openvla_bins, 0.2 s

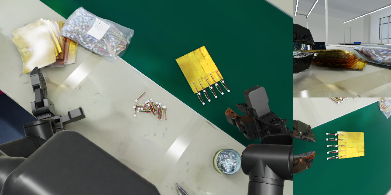R 277 37 1072, -21 -26 94, 91 -41 9, 23. L -375 -91 1152, -26 -92 28, 2 29 96, 17. Camera 1164, 0 -21 -98

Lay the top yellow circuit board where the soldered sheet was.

128 128 128 128 128 128 65 128 128 128 128 128 128 0
